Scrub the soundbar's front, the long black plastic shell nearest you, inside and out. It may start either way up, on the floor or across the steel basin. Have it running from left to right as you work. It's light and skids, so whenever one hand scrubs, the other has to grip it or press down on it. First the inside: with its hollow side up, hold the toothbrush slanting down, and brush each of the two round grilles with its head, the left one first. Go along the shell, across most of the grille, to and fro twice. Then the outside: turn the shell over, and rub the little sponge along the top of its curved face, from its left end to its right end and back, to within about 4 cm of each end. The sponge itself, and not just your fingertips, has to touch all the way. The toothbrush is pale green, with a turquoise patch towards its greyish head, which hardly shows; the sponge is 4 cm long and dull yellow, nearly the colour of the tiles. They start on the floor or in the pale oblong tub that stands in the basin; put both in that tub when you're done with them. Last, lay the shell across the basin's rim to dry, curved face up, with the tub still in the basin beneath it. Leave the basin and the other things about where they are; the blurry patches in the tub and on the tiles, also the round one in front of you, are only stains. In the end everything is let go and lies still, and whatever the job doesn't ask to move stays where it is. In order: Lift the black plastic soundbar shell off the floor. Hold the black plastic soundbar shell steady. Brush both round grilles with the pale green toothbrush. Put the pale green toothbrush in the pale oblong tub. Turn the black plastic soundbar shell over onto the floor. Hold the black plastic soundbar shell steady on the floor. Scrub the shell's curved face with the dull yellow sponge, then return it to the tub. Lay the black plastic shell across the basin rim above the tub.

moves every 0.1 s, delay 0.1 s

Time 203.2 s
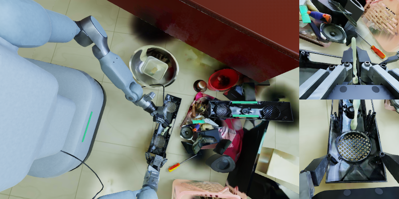C579 R517740222520571567595502470086e423644168 L535722250567539437459449425006e437636353

L495439530510512510495
L489452544512515513495
L487473560515515514495
L487482562514514513495
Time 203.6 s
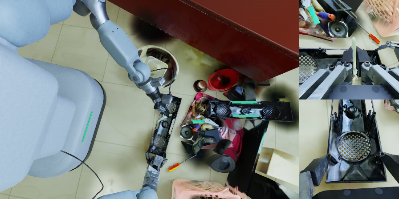C579 R517740222520571567595501470086e423644168 L531706269545562436454454424006e441616373

L486494565513514513495e510452525
L487500567513513512495e509461517
L489505570514512512495
L489507571514512513495
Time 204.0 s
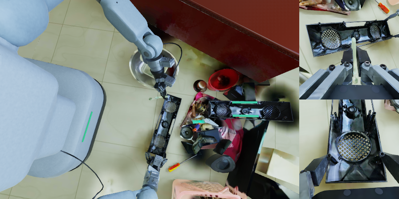C579 R517740222520571567595501470086e423644168 L524706296519580443447459425006e446599382

L490510570514511513495
L490513570514511513495
L490521566513510512495
L492528564512510511495
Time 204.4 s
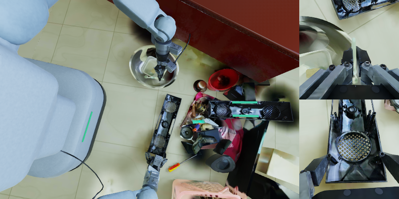C579 R517740222520571567595501470086e423644168 L518711323495591458442463428006e452594382

L494538541508506507495
L499543517503501503495
L497536503
L498525503
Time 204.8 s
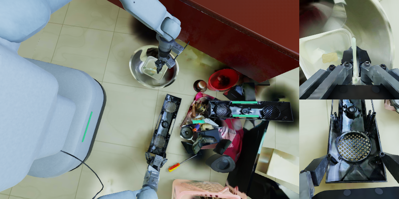C579 R517740222520571567595501470086e423644168 L516726334486593465440464429006e458598378

L500511502
L499504499e505498498
Le504496500
hold
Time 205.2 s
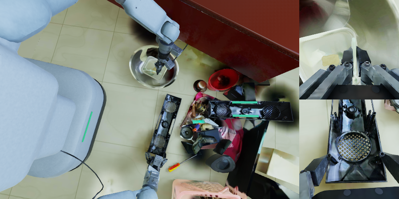C579 R517740222520571567595501470086e423644168 L516729334486593465440464428006e460601376

hold
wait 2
L501511499501501501495
L501522499502501502495
L500525498501500503495
